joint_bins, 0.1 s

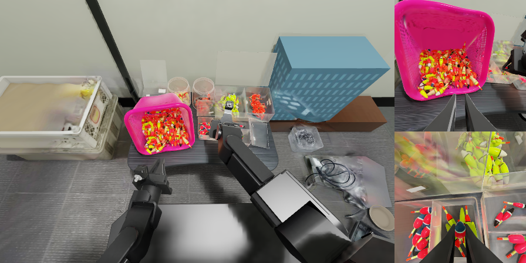R joints -14 2 34 -71 -24 -37 36, 586 -78 47, 64 1 -77, -12 -99 -12, 12. L joints -22 -16 -28 100 19 21 9, 411 135 123, 97 -14 -22, -11 -98 14, 12. Torso joints 260. Base. Camera 216 23 656, 50 -1 -87, -1 -100 0

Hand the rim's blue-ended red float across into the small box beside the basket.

128 128 128 128 128 128 128 17 128 128 128 128 128 128 128 33 128 128 128 128
